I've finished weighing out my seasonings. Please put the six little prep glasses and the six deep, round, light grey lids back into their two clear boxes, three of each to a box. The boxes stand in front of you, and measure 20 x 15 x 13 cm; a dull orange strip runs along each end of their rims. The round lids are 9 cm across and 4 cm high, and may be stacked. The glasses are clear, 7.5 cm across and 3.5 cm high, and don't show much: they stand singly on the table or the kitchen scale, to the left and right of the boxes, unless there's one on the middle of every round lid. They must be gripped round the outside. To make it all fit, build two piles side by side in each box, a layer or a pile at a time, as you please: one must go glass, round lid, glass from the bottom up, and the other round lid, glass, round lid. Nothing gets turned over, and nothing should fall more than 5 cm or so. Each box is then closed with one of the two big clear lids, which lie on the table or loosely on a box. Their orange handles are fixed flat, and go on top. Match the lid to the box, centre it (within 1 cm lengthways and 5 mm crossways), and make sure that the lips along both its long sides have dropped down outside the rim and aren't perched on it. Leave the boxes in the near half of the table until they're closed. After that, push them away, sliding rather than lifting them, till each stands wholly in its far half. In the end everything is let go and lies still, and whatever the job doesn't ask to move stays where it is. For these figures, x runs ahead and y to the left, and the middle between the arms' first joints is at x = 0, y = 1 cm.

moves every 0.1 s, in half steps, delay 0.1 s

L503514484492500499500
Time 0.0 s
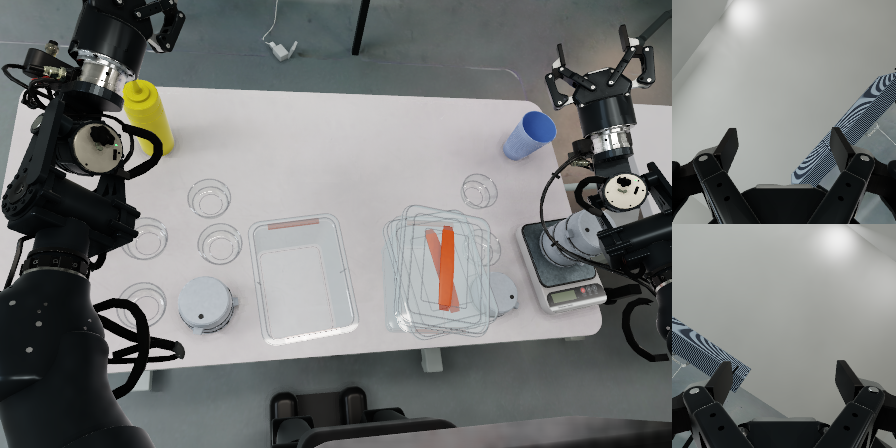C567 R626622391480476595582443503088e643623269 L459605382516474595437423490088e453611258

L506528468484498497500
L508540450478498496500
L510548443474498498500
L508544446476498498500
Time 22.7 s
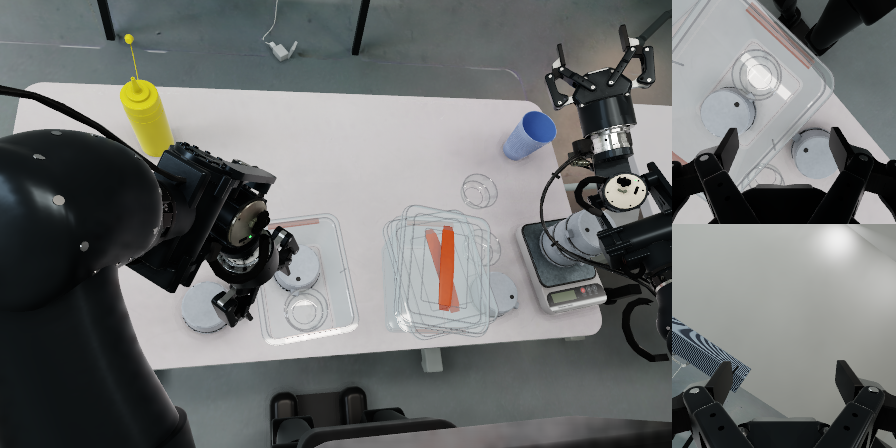C567 R626622391480476595582443503088e643623269 L501676286521597486561499580087e470559273

L458504503500496500500
L442510502
L424514500e482504493
L434528501e490516501
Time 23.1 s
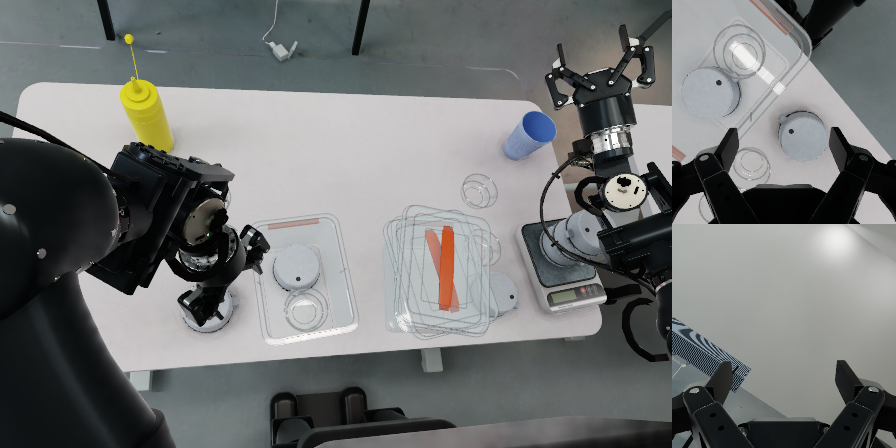C567 R626622391480476595582443503088e643623269 L491677287521597486560499580087e465560271

L442544502
L448552498
L466556496
L484556497
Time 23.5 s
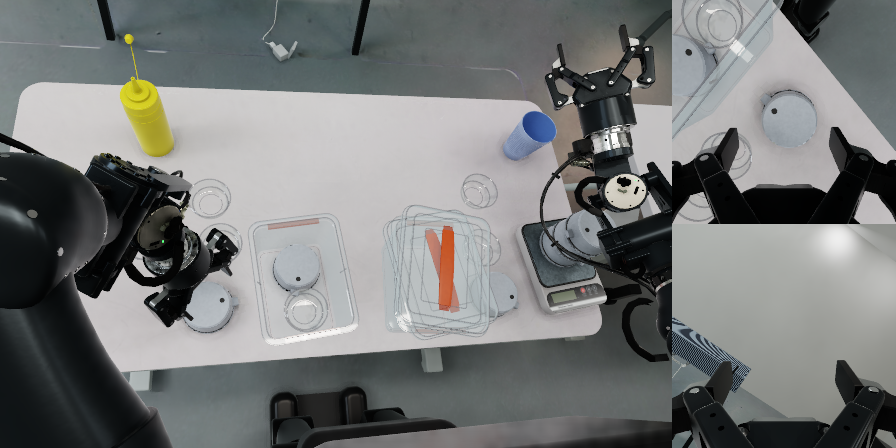C567 R626622391480476595582443503088e643623269 L479685287521597486559498580087e463566272

L498550496
L500540496
L500530496
L500524498
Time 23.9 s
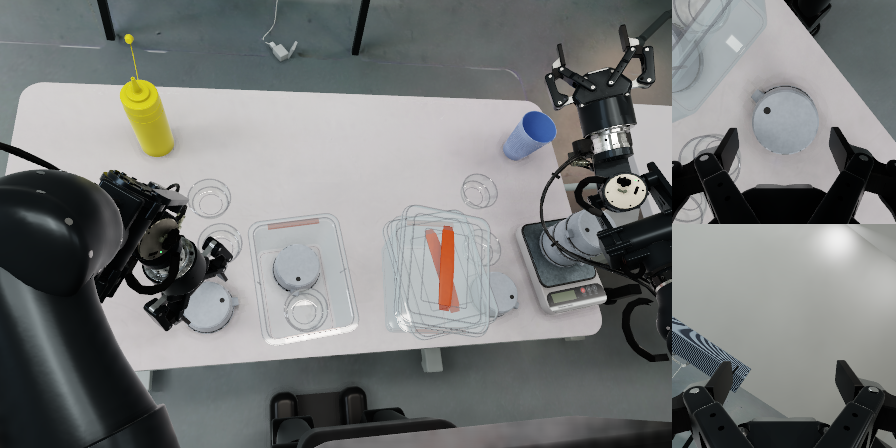C567 R626622391480476595582443503088e643623269 L478694287521597486559499581087e463574273

L502522500
L502518500
L502516498
L502516498
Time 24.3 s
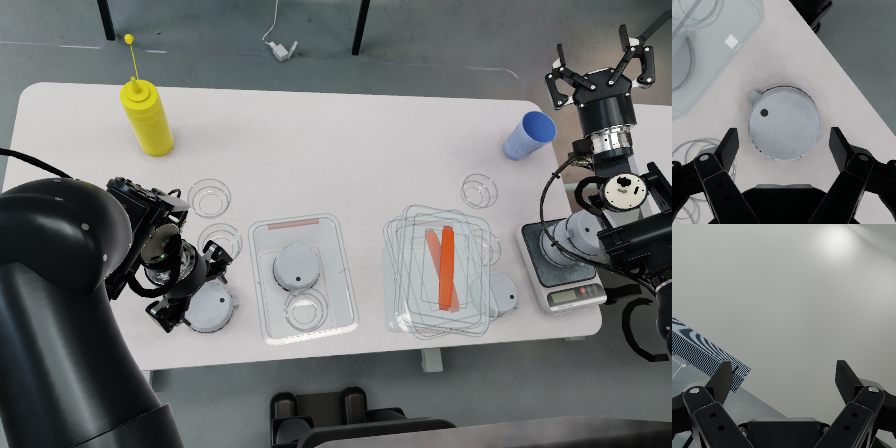C567 R626622391480476595582443503088e643623269 L478698287521597486559499581087e464578274

L502516500
L502514500
L502508500
L504502500
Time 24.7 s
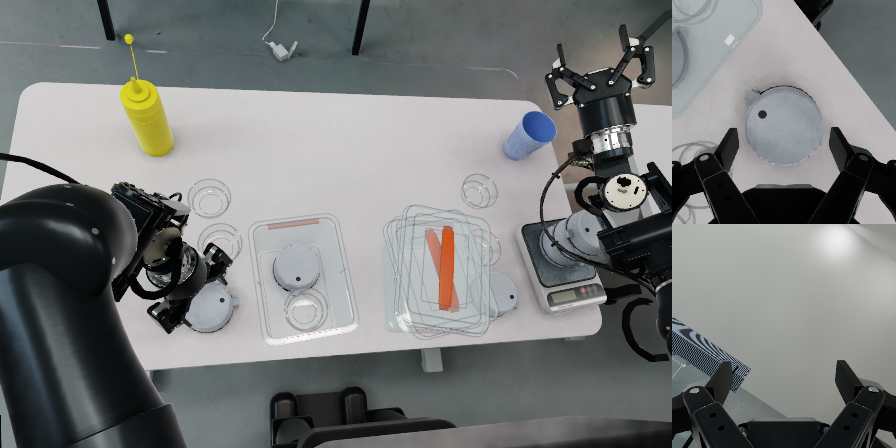C567 R626622391480476595582443503088e643623269 L478701287521597486559499581087e464581274

hold
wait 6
L500520498
L500538498
L500538494
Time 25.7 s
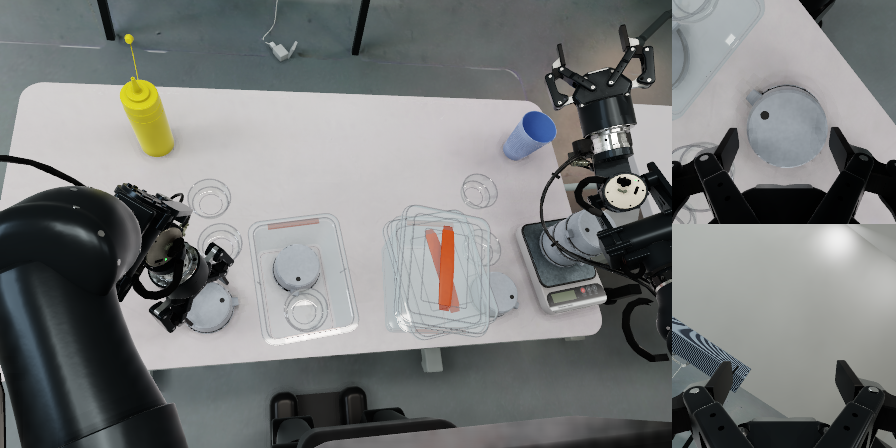C567 R626622391480476595582443503088e643623269 L478703287521597486559499581087e465582274

L500530494
L500516496500498500486
L500506496500498500486
L500502498500500500490
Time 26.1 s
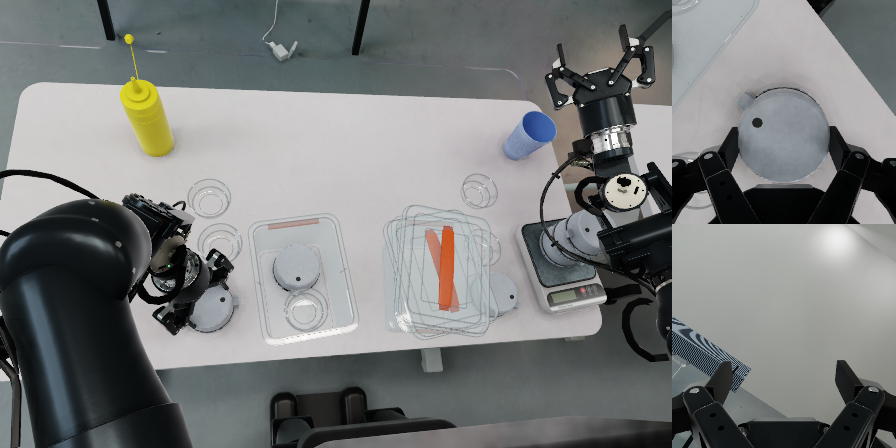C567 R626622391480476595582443503088e643623269 L478708287521597486559499581082e465587274

L500502498500500500491
L500502498500500500491
L500502498500500500492
L498482498
L498462498
L496428504
L496406504
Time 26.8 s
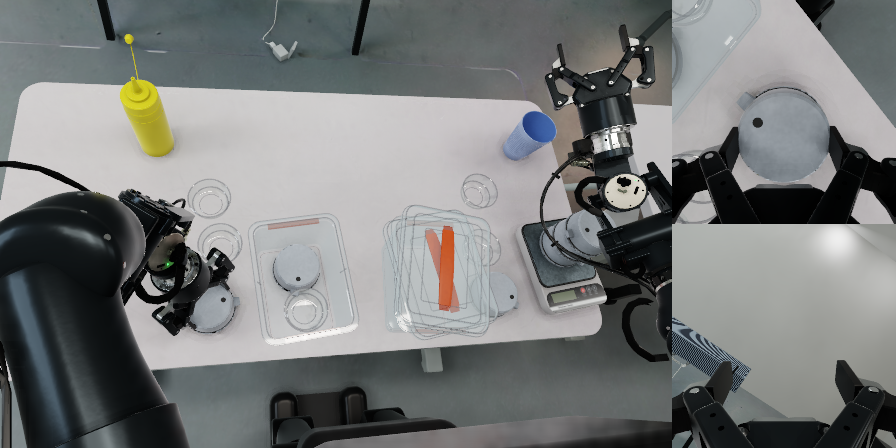C567 R626622391480476595582443503088e643623269 L479703286521597485559499581082e464582274

L495390508502502500490
L495386508
L521392508
L548402506
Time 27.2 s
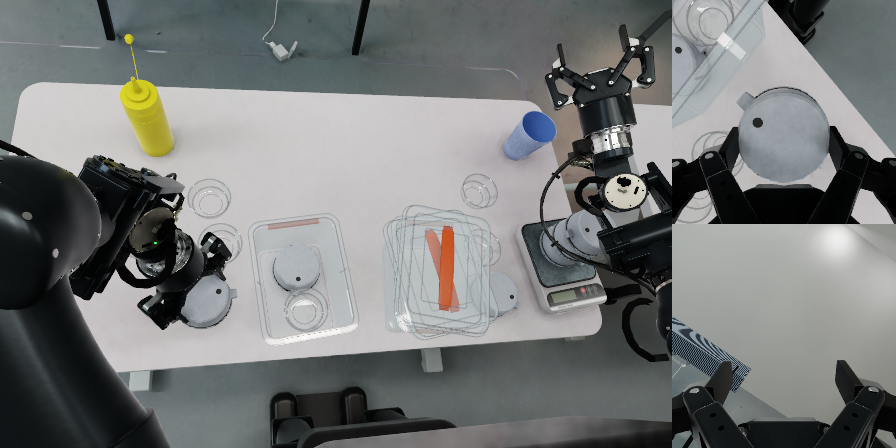C567 R626622391480476595582443503088e643623269 L479682286521597485560500580082e463564271

L564440505502502500490
L570472505
L572488497500504500490
L542494497e543488511
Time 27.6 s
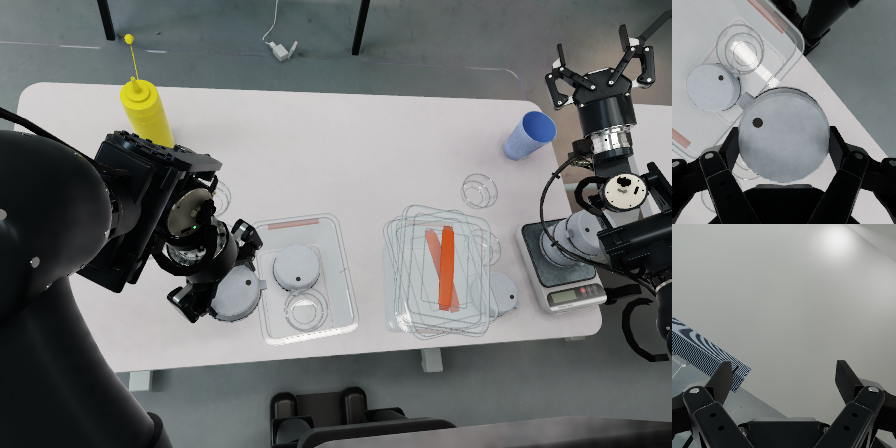C567 R626622391480476595582443503088e643623269 L492671287521597486560499580082e468554269

L542498497e549490512
L556502498
L574500497500504502490
L542502495
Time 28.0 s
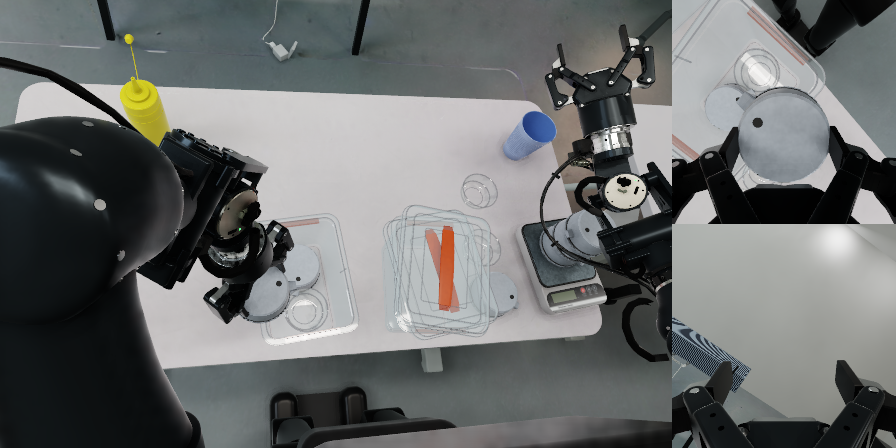C567 R626622391480476595582443503088e643623269 L503671287521597486560499580082e476553271

L538502497
L542502499
L548500500
L536500499502502500490
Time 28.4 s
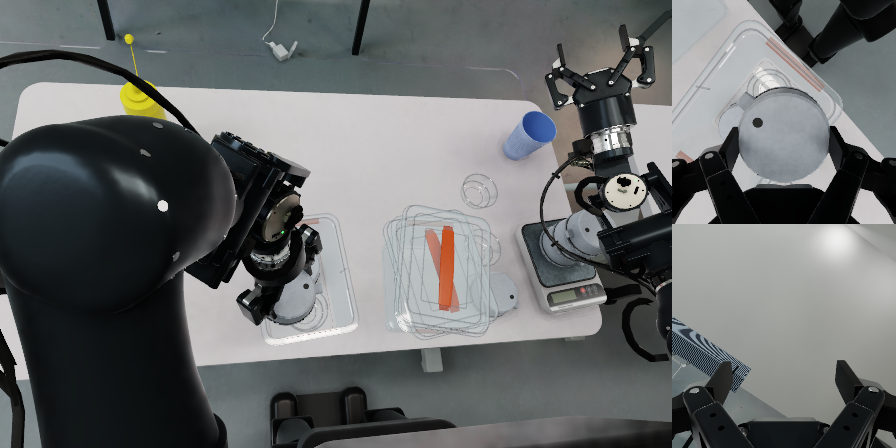C567 R626622391480476595582443503088e643623269 L513671286521597485561499579082e482553273

L528500500
L522502498
L518504499
L514504501
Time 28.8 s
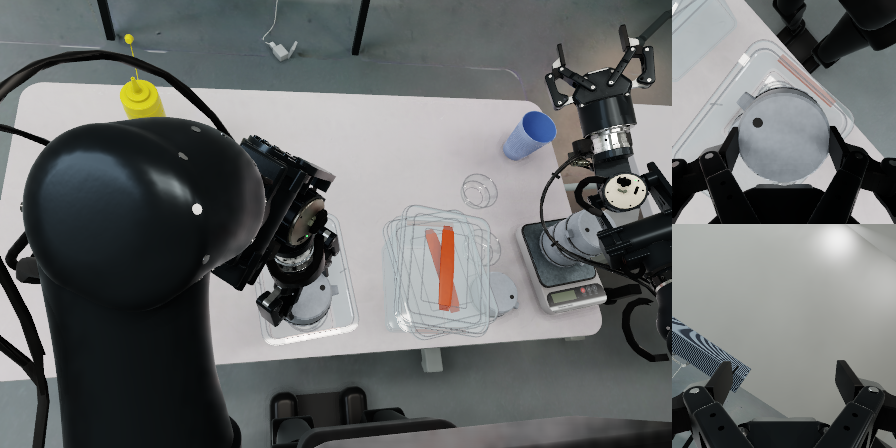C567 R626622391480476595582443503088e643623269 L518671286521597486562498579082e486554273

L512504501
L512504499
L514504499
L510504499
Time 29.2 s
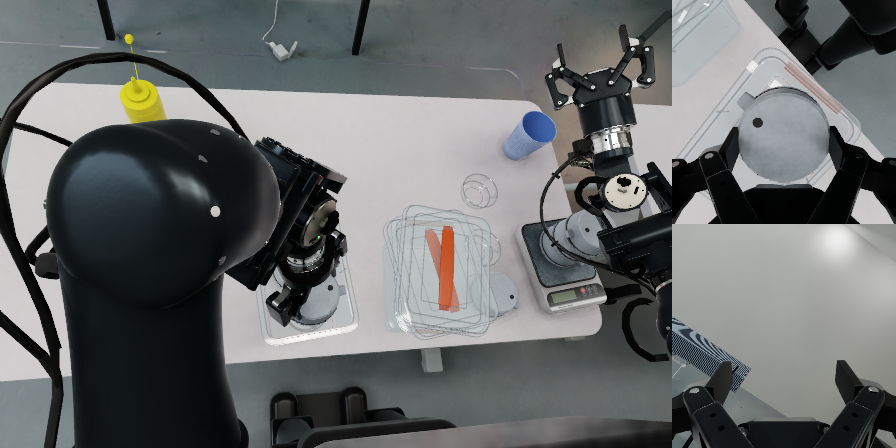C567 R626622391480476595582443503088e643623269 L521671286521597486562498578082e488554274

L504504498
hold
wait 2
L500518502
L500534504500502500490
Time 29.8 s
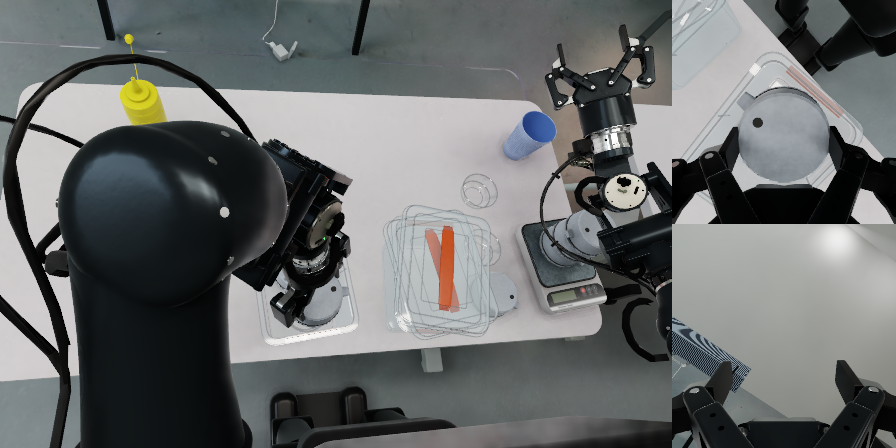C567 R626622391480476595582443503088e643623269 L522672286521597486562498578082e489556274

L496556500
L498570498
L499548492e487550515
L499550492e481552513
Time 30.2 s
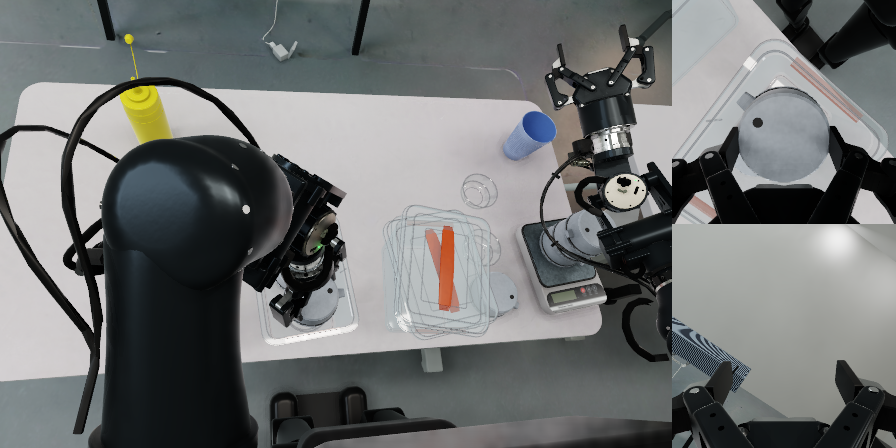C567 R626622391480476595582443503088e643623269 L522682287520597486563498578082e490564277

L500562500
L498550496
L498538494
L498540498e488544503
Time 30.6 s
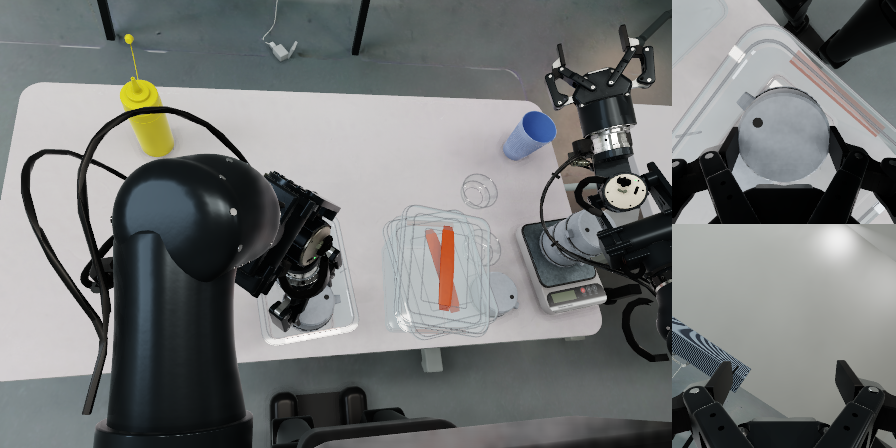C567 R626622391480476595582443503088e643623269 L522692287521597486563498578082e488574279

L498534496e482540503
L498522494
L496508500498498500514
L498502500500500500506
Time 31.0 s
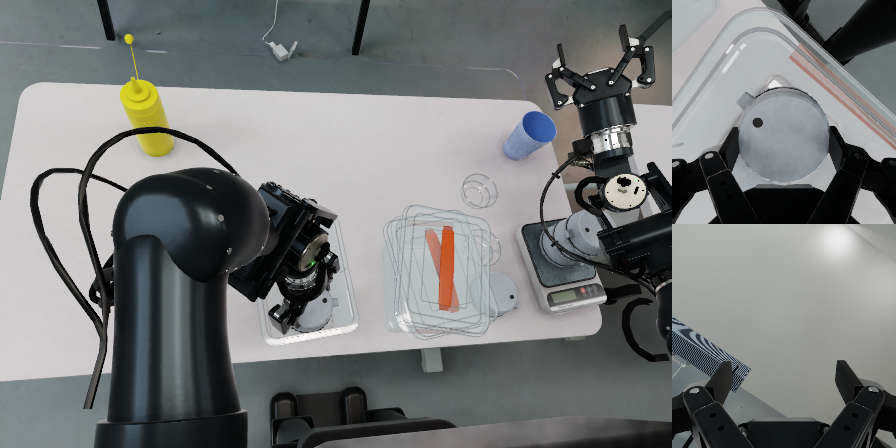C567 R626622391480476595582443503088e643623269 L522697286521597485563498578082e486579280

L500500500500500500505
hold
hold
hold
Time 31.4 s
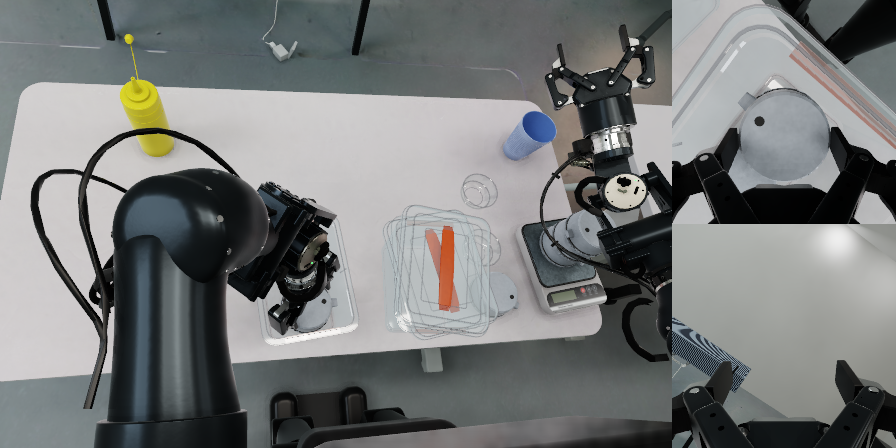C567 R626622391480476595582443503088e643623269 L522697286521597485563499578087e486578279

hold
L498480500
L498458500
L500426504504508502500
L500404506510516503500
L468414522516526503500e473418480
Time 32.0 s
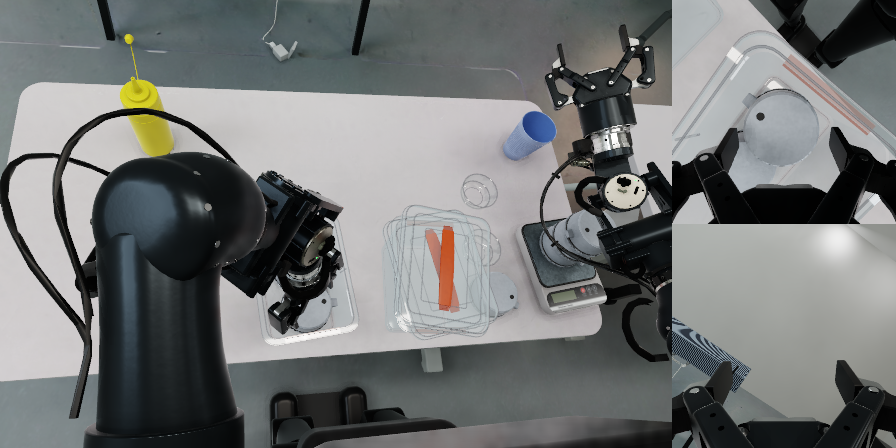C567 R626622391480476595582443503088e643623269 L522687285519597485566499575087e485571279

L433432533518534505500e464432475
L423462534514528503500
L429484533512522503500
L430496529510520503500
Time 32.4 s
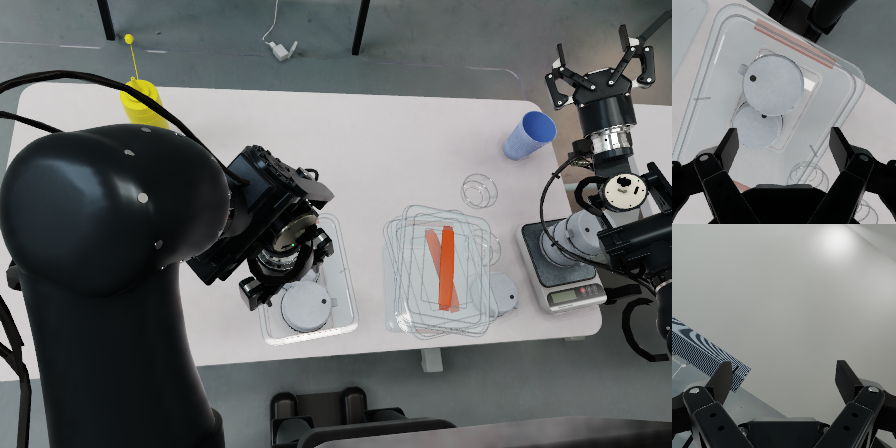C567 R626622391480476595582443503088e643623269 L510676291514599492581493559087e480559275

L459498517506512502500
L456498519506512502500e496490496
L444500524510520503500e490492493
L430500531512522503500
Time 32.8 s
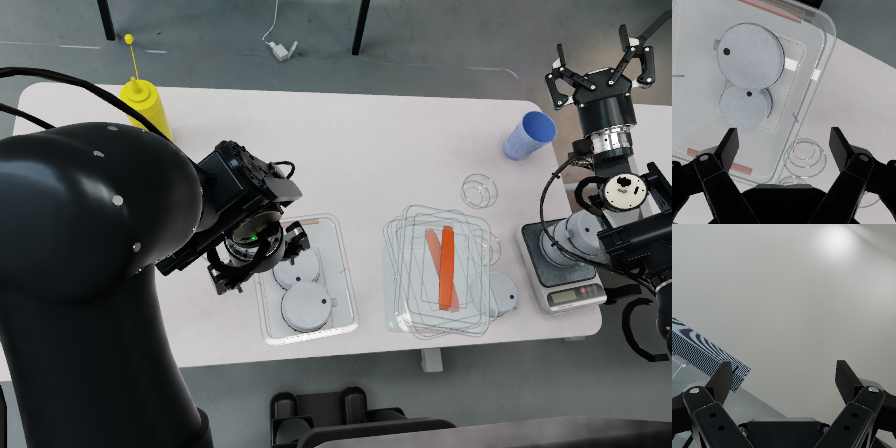C567 R626622391480476595582443503088e643623269 L500676296511599496587492548087e476558274

L459498517506512500500
L457502517506510502500
L444504522508518503500
L428506527510520503500
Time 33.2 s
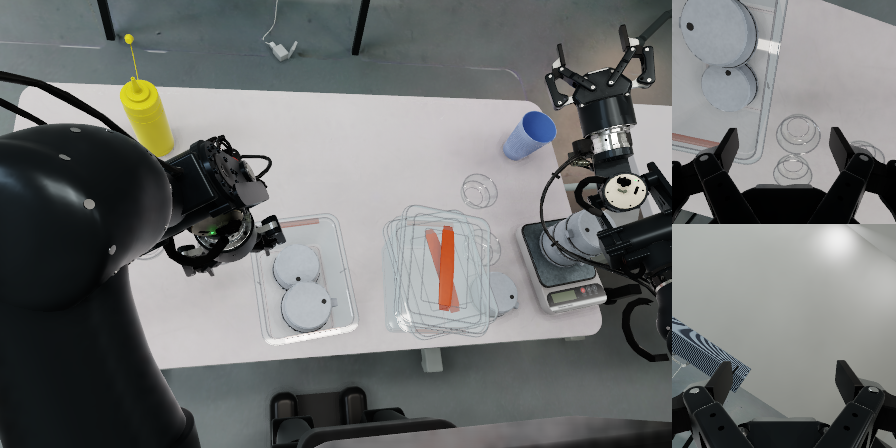C567 R626622391480476595582443503088e643623269 L490676301509600501593491535087e473557272

L457504515506512500500
L457508515506510502500
L444510522508518503500
L428512525508520503500
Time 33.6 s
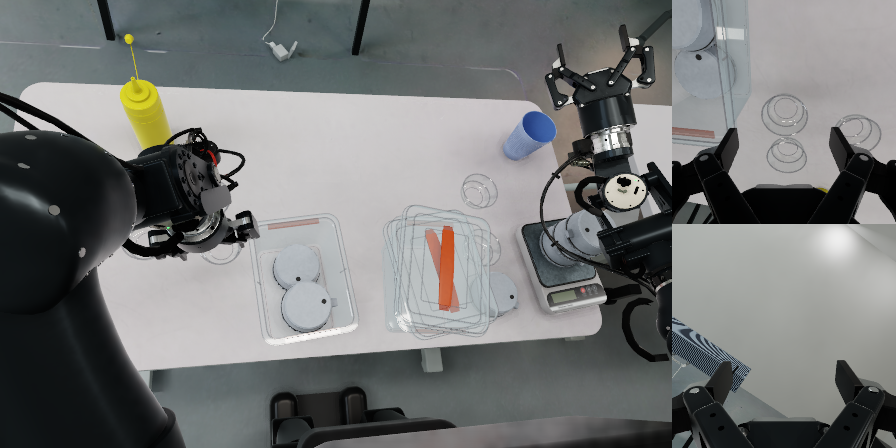C567 R626622391480476595582443503088e643623269 L479677306508599507597491523087e468559271

L455508513504512502500
L455514513506512502500
L446518520508518503500
L428522523510518505500
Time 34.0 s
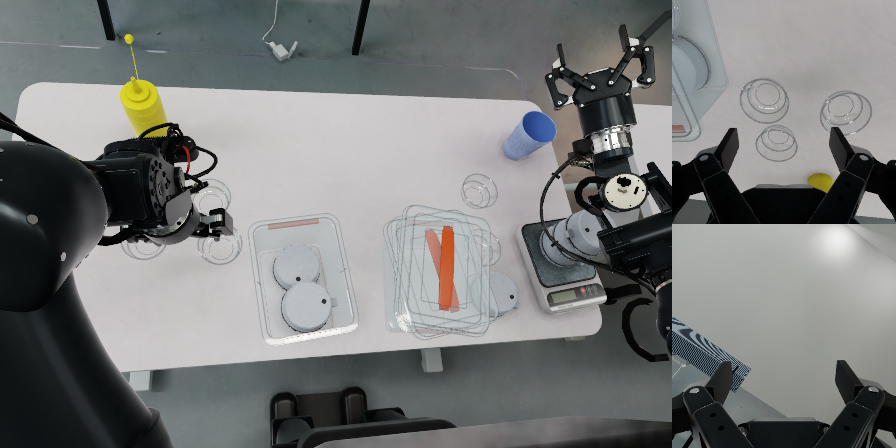C567 R626622391480476595582443503088e643623269 L469679310508599511599491509087e464562271

L457516513506512502500e474522494
L459524511506512502500e476530494
L451532516508518501500
L437540517510520503500
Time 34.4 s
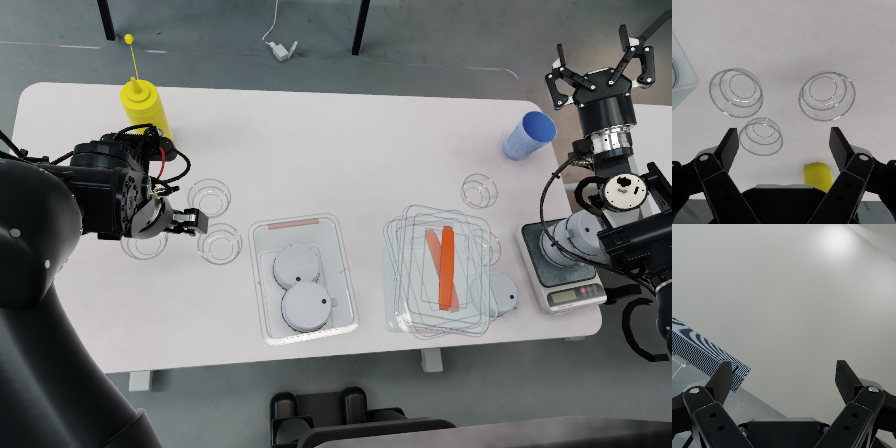C567 R626622391480476595582443503088e643623269 L459683315507598516600493496087e460568270

L457528507504512502500
L472536504504510502500
L475544508506514502500
L476548502504514502500
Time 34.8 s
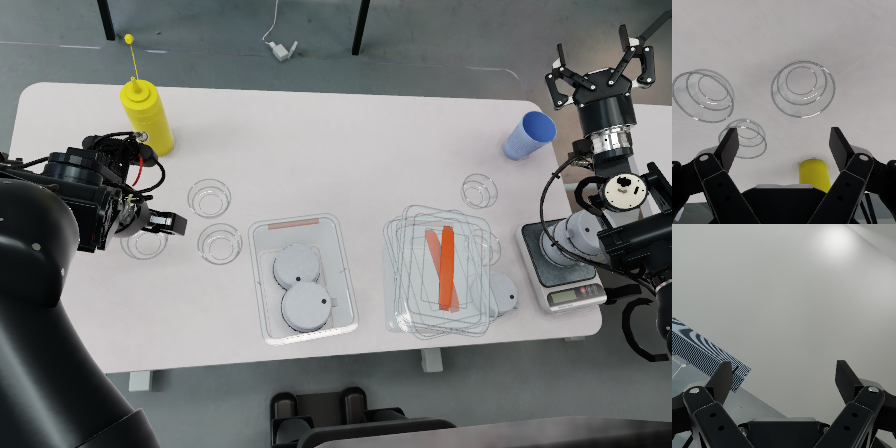C567 R626622391480476595582443503088e643623269 L451690318508597521599495485087e457575270

L480538501504512502500
L484528499504510502500
L490526497502508502500
L496524498
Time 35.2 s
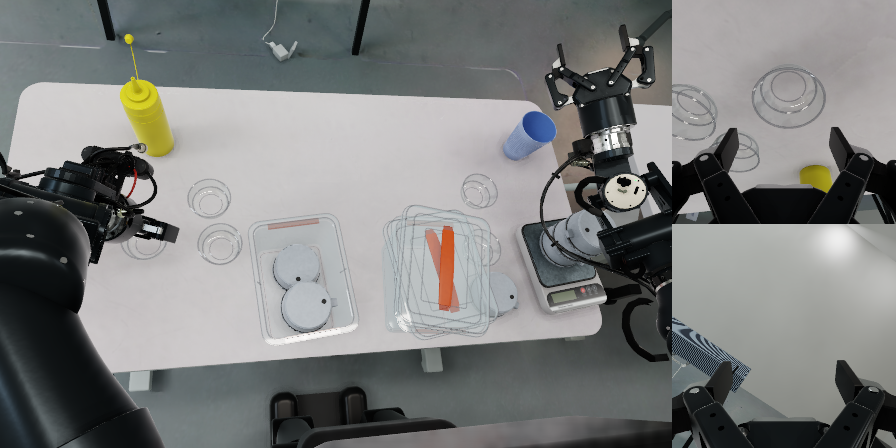C567 R626622391480476595582443503088e643623269 L448696319508597524597497477087e457583270

L498520496500504502500
L500518498502506500500
L500516498
L498518496500504500500
